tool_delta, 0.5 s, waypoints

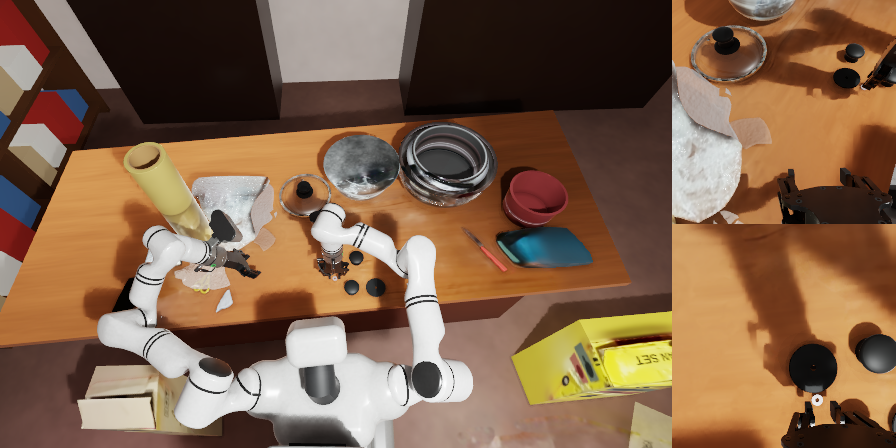R -29 1068 455, 0 100 0, 100 0 2, 25. L -274 1000 461, 35 90 25, 60 0 -80, 61. Camera 1102, -2 86 51, 100 2 0

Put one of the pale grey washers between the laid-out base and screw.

R500500526500500500496 L500500500500500500501
